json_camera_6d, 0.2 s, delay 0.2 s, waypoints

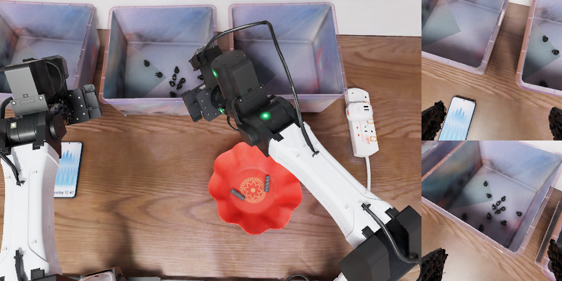R -15 -121 741, -45 -37 81, 82 -53 21, 88. L -302 -86 738, -14 -31 94, 98 -19 8, 89. Camera 914, 1 -35 -94
{"right": {"position": [-0.015, -0.121, 0.741], "rotation": [-0.352, -0.763, -0.543, 0.820, -0.530, 0.214], "gripper": 0.088}, "left": {"position": [-0.302, -0.086, 0.738], "rotation": [-0.156, -0.931, -0.330, 0.977, -0.194, 0.084], "gripper": 0.089}}

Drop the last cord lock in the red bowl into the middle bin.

{"done": true}
